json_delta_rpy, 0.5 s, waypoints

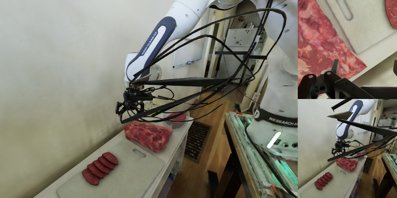R 616 88 148, 6 17 -98, 71 69 16, 88. Camera 322 562 523, 33 -85 -41, -93 -36 1

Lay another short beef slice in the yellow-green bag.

{"arm": {"position": {"x": 21.9, "y": 140.3, "z": -59.8}, "rotation": {"roll": 1.4, "pitch": -7.0, "yaw": 27.2}}}
